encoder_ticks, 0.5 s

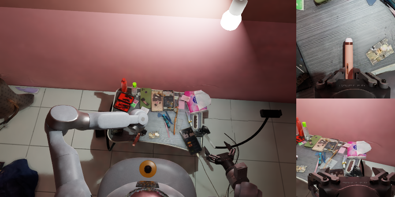R joints -119 75 71 135 20 -32 -36, 302 -332 227, 79 21 -58, 26 -97 0, 102. L joints -13 -66 87 -92 -142 33 -52, 394 53 25, 0 0 -100, -42 -91 0, 17. Camera 76 0 1309, 40 0 -92, 2 -100 1
693,2899,2854,3586,2273,1683,1636,102,1895,1295,3042,1003,428,2427,1457,17

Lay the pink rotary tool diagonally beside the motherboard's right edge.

693,2899,2854,3586,2273,1683,1636,102,1892,1239,2998,992,257,2241,1337,0
